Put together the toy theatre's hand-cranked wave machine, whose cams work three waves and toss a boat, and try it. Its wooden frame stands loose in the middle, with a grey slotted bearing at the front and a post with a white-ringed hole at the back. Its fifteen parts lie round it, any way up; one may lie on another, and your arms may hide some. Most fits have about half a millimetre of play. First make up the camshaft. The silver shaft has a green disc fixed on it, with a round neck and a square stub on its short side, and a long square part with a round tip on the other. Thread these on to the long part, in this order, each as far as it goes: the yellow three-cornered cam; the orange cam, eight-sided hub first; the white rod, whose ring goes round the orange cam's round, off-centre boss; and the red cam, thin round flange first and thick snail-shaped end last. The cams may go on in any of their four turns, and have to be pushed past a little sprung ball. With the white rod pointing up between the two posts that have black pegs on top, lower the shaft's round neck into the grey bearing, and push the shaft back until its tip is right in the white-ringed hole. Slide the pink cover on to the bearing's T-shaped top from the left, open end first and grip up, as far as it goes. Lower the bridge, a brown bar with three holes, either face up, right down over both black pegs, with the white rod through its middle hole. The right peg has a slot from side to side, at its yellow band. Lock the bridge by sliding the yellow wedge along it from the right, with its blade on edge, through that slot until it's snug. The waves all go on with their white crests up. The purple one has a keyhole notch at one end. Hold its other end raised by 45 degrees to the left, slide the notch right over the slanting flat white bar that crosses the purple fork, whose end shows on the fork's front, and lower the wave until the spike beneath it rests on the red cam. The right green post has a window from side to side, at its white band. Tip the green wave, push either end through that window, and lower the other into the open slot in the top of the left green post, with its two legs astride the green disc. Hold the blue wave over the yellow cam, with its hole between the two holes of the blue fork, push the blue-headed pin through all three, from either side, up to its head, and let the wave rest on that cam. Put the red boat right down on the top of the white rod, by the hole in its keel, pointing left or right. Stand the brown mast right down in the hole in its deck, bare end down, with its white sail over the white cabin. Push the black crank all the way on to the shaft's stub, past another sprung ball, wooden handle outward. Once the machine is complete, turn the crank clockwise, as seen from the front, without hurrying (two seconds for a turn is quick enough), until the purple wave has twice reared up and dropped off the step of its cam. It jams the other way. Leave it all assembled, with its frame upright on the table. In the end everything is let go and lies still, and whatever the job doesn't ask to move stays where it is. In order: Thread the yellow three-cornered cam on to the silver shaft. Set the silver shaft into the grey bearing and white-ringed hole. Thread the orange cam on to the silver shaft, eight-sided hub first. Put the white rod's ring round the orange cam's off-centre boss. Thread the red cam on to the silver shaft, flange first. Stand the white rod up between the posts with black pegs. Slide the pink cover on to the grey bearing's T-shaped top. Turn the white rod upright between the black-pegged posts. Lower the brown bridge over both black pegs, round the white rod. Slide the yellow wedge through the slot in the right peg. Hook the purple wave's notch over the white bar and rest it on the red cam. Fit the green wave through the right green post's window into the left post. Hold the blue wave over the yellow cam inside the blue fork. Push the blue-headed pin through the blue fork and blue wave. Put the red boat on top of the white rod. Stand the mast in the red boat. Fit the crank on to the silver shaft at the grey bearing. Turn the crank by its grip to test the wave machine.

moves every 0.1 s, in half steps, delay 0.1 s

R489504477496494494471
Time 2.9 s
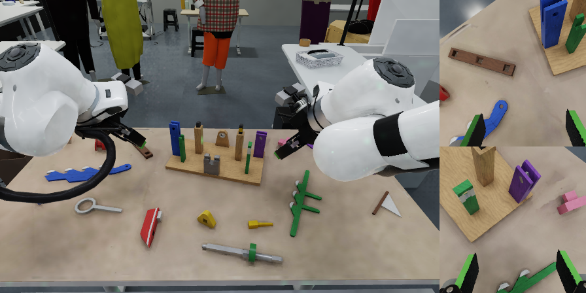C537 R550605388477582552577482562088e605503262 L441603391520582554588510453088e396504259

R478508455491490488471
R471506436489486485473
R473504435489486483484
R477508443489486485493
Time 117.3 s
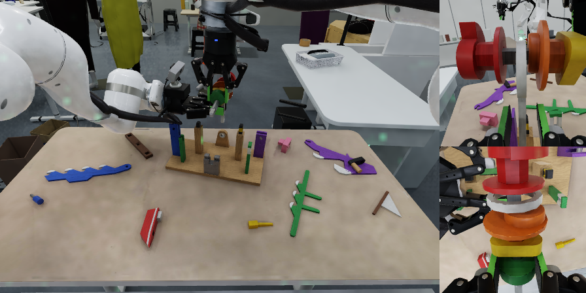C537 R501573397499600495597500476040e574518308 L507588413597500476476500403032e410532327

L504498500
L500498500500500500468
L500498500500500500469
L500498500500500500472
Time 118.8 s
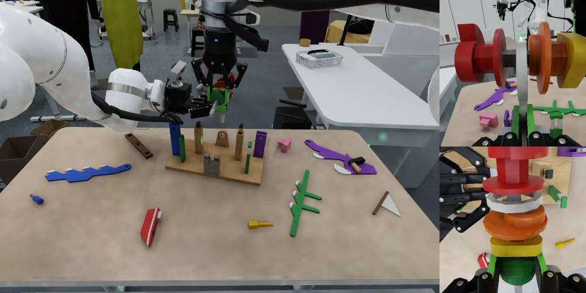C537 R501573397499600495597500476040e574518308 L507587413597500476476500403008e410532327

hold
L504494500
L510488501504500500492
L512484501506500498492
L512486499506500498492
L506494500
L502498502
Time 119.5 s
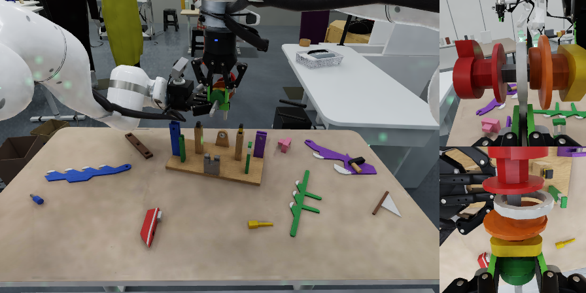C537 R501573397499600495597500476040e574518308 L509585413597500475475504403008e411531327

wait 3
L500500498
L500500496
L499500490
L497498486
L497500486
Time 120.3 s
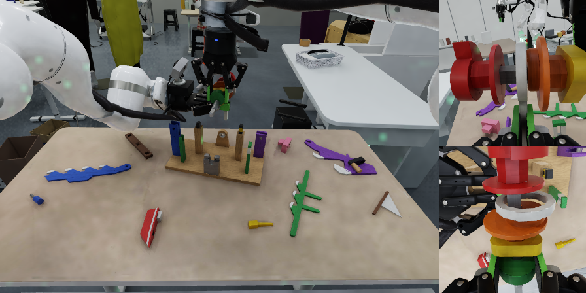C537 R501573397499600495597500476040e574518308 L509584412597500475475504403008e411530326

L497500486
L498502492
L498500496
hold
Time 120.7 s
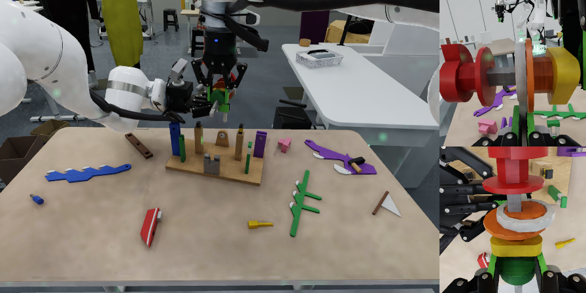C537 R501573397499600495597500476040e574518308 L509585410597500476476504403008e411529325

hold
L500500500502500500514
L500500500500500500512
L500500500500500502511
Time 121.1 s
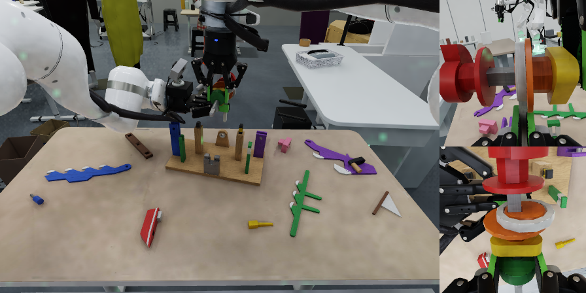C537 R501573397499600495597500476040e574518308 L509585410597500476476504403013e411529325

hold
hold
hold
hold
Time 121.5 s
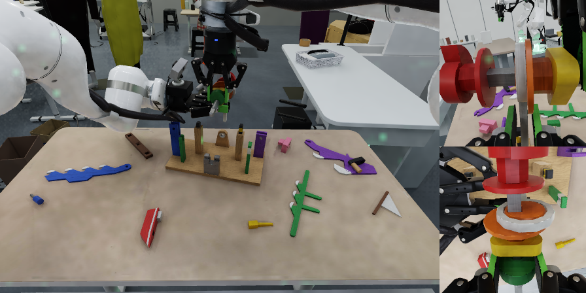C537 R501573397499600495597500476040e574518308 L509584410597501476476504403020e410529325

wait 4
L474500507
L449500511
L433496517502500506500
L439496519503500514500
L469490518507500526480
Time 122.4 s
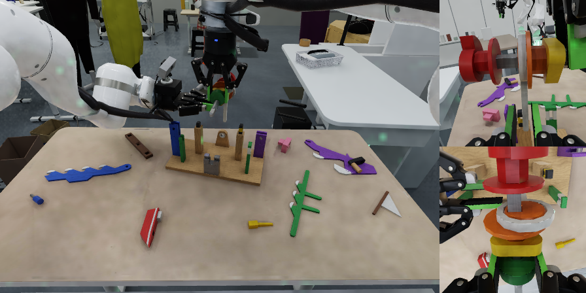C537 R501573397499600495597500476040e574518308 L499585413597504476476504403020e408528324

L489492519508500532480
L501492520510500537484
L499494522510502537494
L497492526508502536500
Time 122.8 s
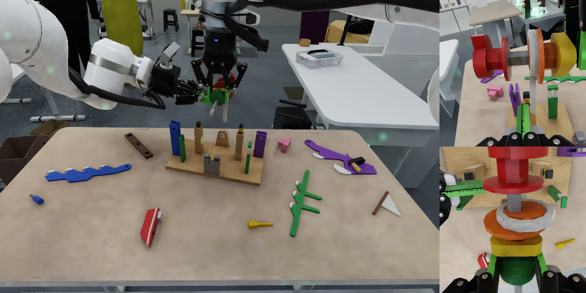C537 R501573397499600495597500476040e574518308 L496583418592532477475505403000e410525321

L501492528508500534500
L506490534508500534500
L506490536508500534500
L509480551507502522500
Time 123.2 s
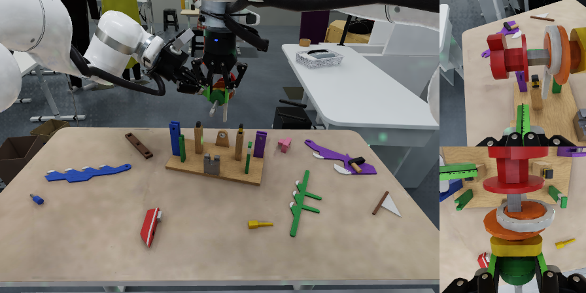C537 R501573397499600495597500476040e574518308 L496581423582553480474505404000e413526322

L515472561504502508500
L511480555
L512482543495502486500
L514474531494502470500
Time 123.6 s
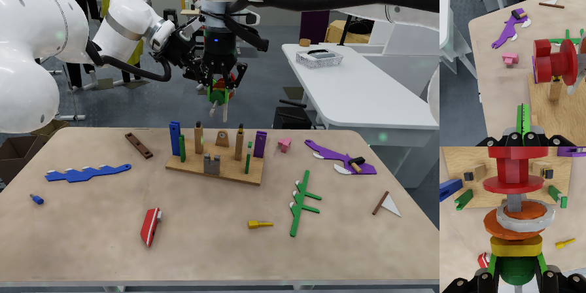C537 R501573397499600495597500476040e574518308 L499576433579558481473505404000e416536330

L517476523492500462500
L517482515492500462500
L522484493492502464500
L517490483492502464500
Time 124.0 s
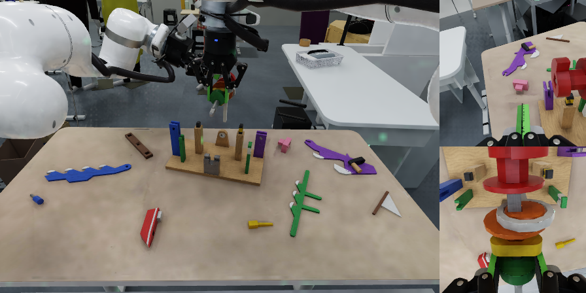C537 R501573397499600495597500476040e574518308 L502571437591535478474507404000e413543335

L507500486495500478500
L503498486495500480500
L507490486495500478500
L507496484495500474500
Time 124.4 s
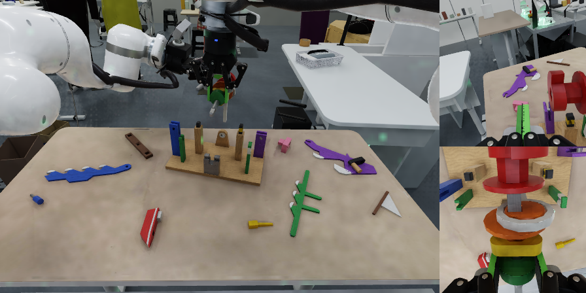C537 R501573397499600495597500476040e574518308 L505570435595518476475507403000e411542335

L503502488495500476500
L505492486495500476500
L505494486495500474500
L503498490497500482500
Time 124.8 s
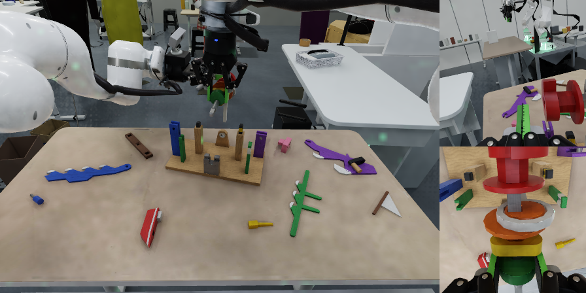C537 R501573397499600495597500476040e574518308 L506570432597501476476507403000e409542335

L498500498498500492500
L498494502
L500494500
hold
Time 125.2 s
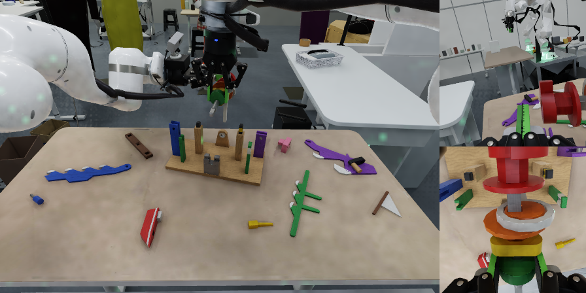C537 R501573397499600495597500476040e574518308 L506570431597496476477508403000e408542336

hold
hold
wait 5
L498502494
L497502490
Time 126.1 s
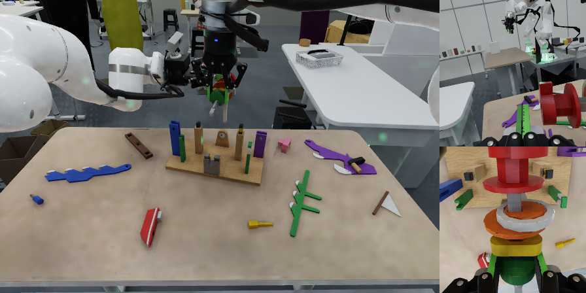C537 R501573397499600495597500476040e574518308 L506570431597495476477508403000e408542335

L497500490
L497498490
L497500488
L497502490
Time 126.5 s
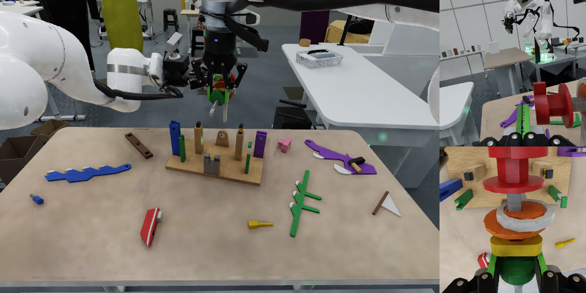C537 R501573397499600495597500476040e574518308 L505570429597495476477508403000e407540334

L497500488
L497500486
L499500488
L497500488
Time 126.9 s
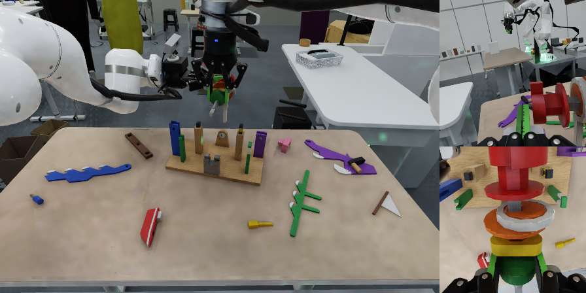C537 R501573397499600495597500476040e575518308 L505570427597495476477508403000e407538333

L497502488
L497502488498500500500
L499500488
L499500486
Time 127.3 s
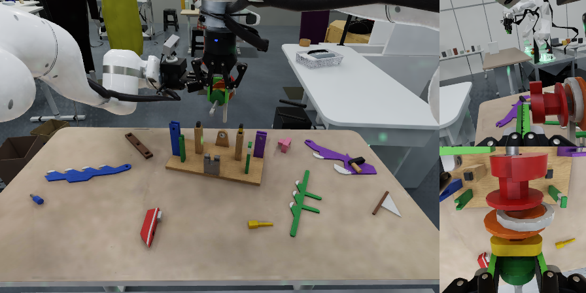C537 R501573397499600495597500476040e575518308 L504571425597495476477507403000e406536331

L499500488
L498500492
hold
hold
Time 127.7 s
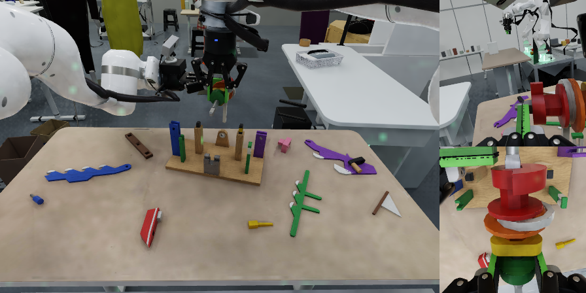C537 R501573397498600495597500476040e575518308 L504571423597495476477507403000e406535330

hold
L477500513
L455502526
L439504519491496512500
L442506501485494523500
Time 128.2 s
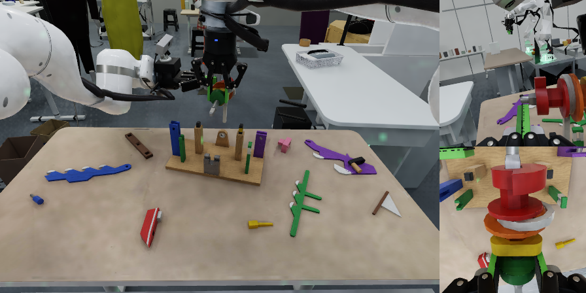C537 R501573397499600495597500476040e575518307 L498571426597495477478505403000e404534330

R512482499 L457498476482490529500
R524464499504500498490 L460498466480488529500
R546464498 L462508462478486529540
R558480495 L462510464478486529540
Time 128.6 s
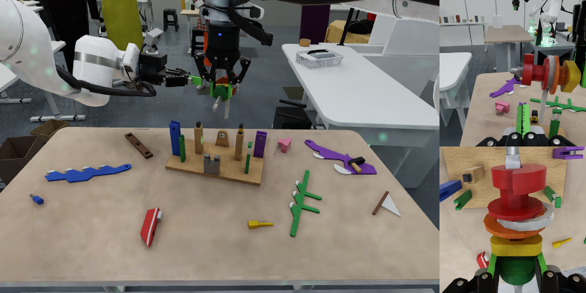C537 R505567397499600497597500476040e577516306 L487571421598513485487486402004e402523320

R562502495 L462508464479484527540
R560504499 L462510464481482527531
R556506495498500502490 L462518464481482527522
R558510495494500502490 L464516464481482527513
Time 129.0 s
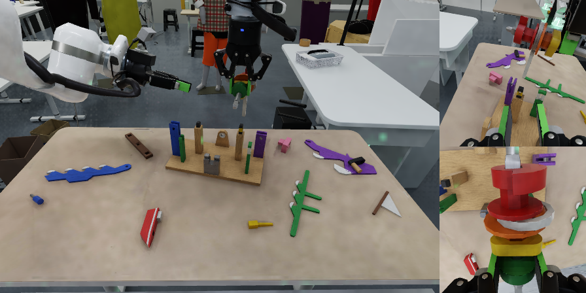C537 R518567396500600496597500476040e583512302 L479573414595530493503470405040e402514306

R540532498492500504490 L462518466481480525500
R520550497490500503490 L462520466481478523500
R502560498 L462522466481478523500
R500556502 L464524466483478523500
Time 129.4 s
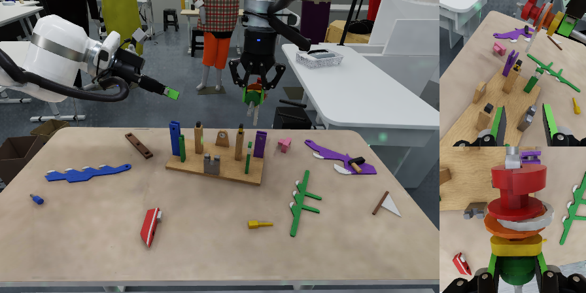C537 R524576396498599490597499476040e585511300 L471577407589546501523458412044e401508294

R500530500 L464524468483476523500
R500508498 L464524466483474523500
R500494498 L464524468485474523500
L464524468485474521500
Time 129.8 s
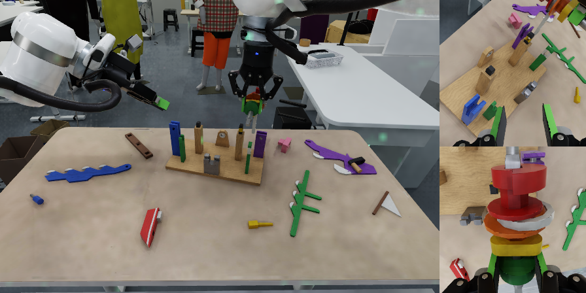C537 R524580396498600490597500476040e585511301 L463582401579560510545453424044e401505282

L479514481491484512500
L481512483493486510500
L479514487491484512500
L475516481491482514500
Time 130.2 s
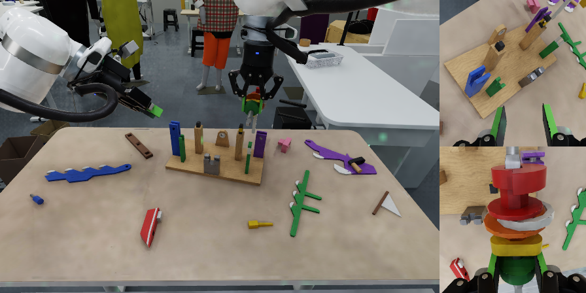C537 R524580396498599490597500476040e585511300 L458586397572568515558453434044e401504275

L487504487496490508500
L488504491498492506500
L488508495496490506500
L486508491496490508500
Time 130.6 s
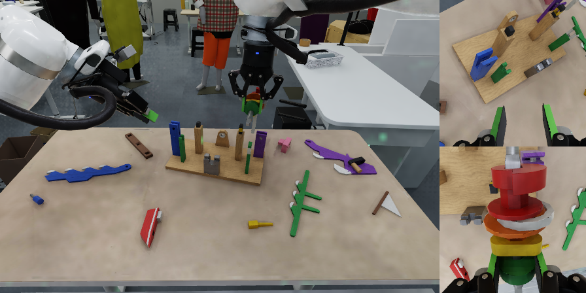C537 R524580396498599490597500476040e585511300 L455588394568571518565453440044e401504270

L489504489498492508500
L488504491498492506500
L490506491498490506500
L490506493498492504500
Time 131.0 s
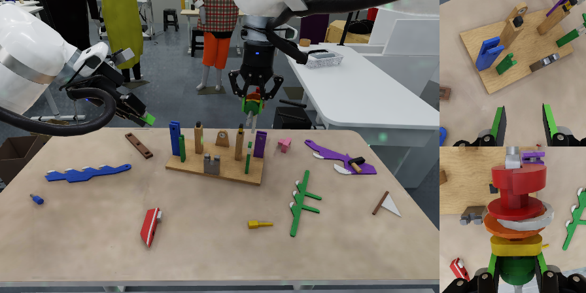C537 R524580396498599490597500476040e585511300 L453589392564574520570454445044e401503267

L496500498
L496498502
hold
hold
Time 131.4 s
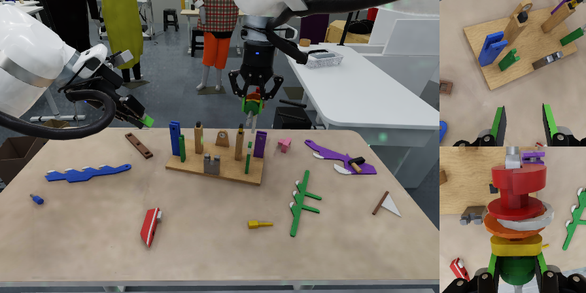C537 R524580396498599490597500476040e585511300 L453589392563575521571455446044e401503266

hold
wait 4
R484510503
R468520506
R457530512
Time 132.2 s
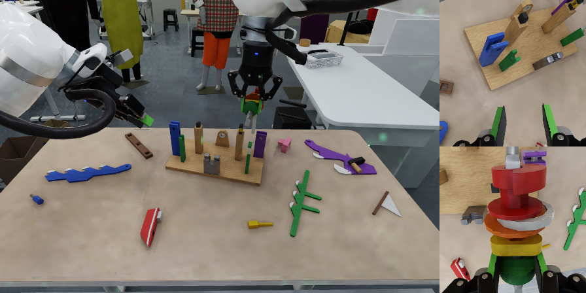C537 R522581396497599490597500476040e585511301 L453589392563575521572455447044e401503266

R459528516
R463522514
R461522512
R459526510
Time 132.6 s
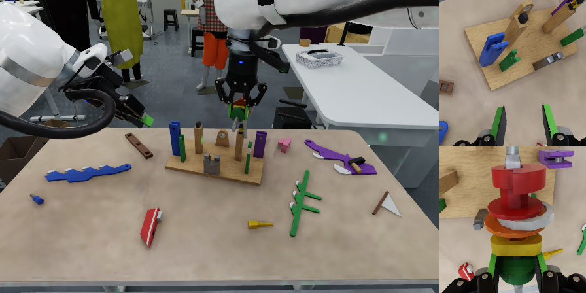C537 R513587398497599490597500476040e580515306 L453589392563575521572455447044e401503266

R459528512
R463526512
R463526510
R468532508
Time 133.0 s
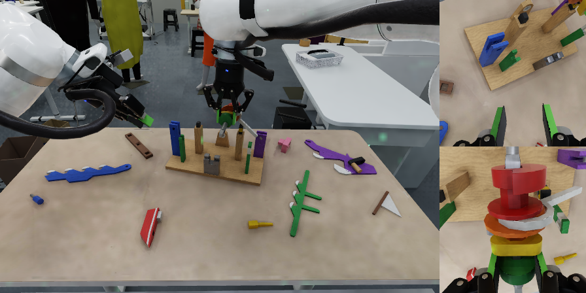C537 R506592400497599490597500476040e576518309 L453589392563575521572455447044e401503266

R470536508
R484522507
R488520505
R490520503
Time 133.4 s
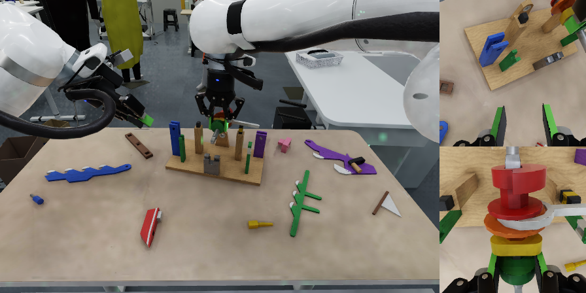C537 R502598401497599490597500476040e573521312 L453589392563575521572455447044e401503266

R488528503
R492520504
R496512502
R498512500
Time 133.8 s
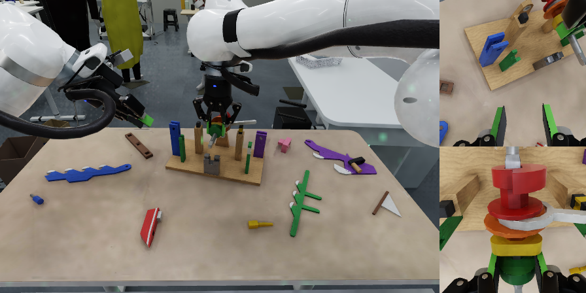C537 R500602402497599490597500476040e572523313 L453589392563575521572455447044e401503266

R496518500
R496518502
R496516502
R498514502
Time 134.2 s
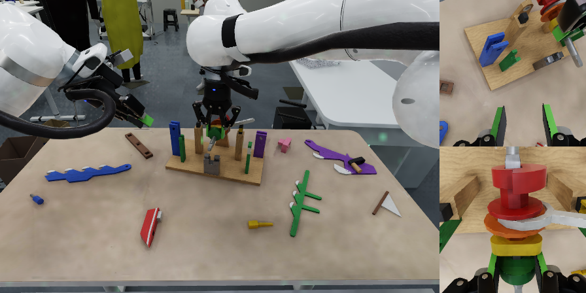C537 R500605402497599490597500476040e572523313 L453589392563575521572455447044e401503266

R498510502
R498504502
hold
hold
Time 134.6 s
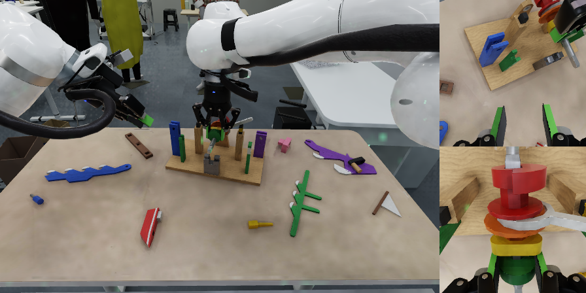C537 R499606402497599490597500476040e571524314 L453589392563575521572455447044e401503266

hold
R498510496494500502490
R498518494490500501490
R498520494490498501490
R498514496492498502490
R496506492494500502490
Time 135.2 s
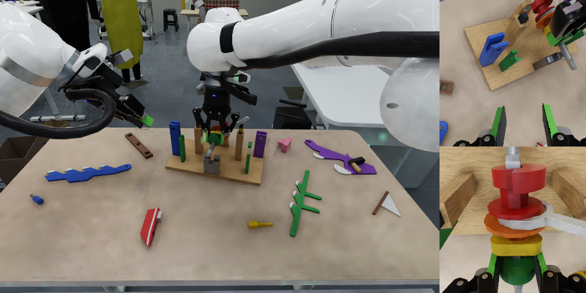C537 R499610400496599484597500477040e570525316 L453589392563575521572455447044e401503266

R500508496494500502490
R500512496492500502490
R498514494492500502490
R498506498
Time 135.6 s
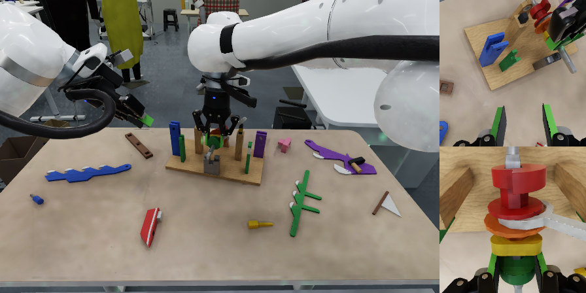C537 R499613399495598479597500476040e570527317 L453589392563575521572455447044e401503266

hold
hold
hold
hold
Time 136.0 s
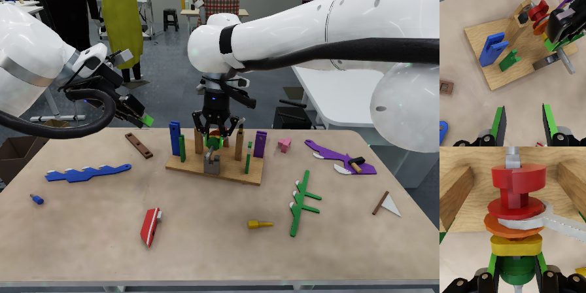C537 R498612399495598479597500476040e570527318 L453589392563575521572455447044e401503266

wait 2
R502506500
R502512500
R500516502
R498516502
R498516502
